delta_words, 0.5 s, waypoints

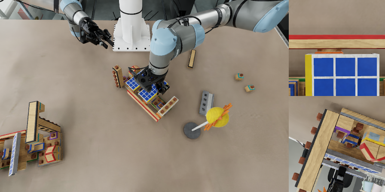R -159 520 543, 75 22 -63, 56 32 77, 43. L 77 589 324, 0 100 0, -70 0 71, 66. Camera 697, 5 90 43, 100 -5 0

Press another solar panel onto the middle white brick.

R right 0 close 1 L down 5 away 2 tipaway 0 close 40
